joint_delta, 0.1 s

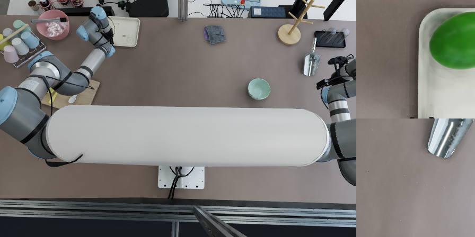R joints 88 -103 101 -85 138 -6, 411 -787 193, 2 6 -100, 20 -98 -6, 87. L joints -63 -143 -25 -128 -130 -123, 771 464 24, 0 0 -100, 100 -7 0, 21. Camera -163 19 1561, 27 0 -96, 1 -100 0

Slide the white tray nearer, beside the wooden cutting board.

L498506486509499502479
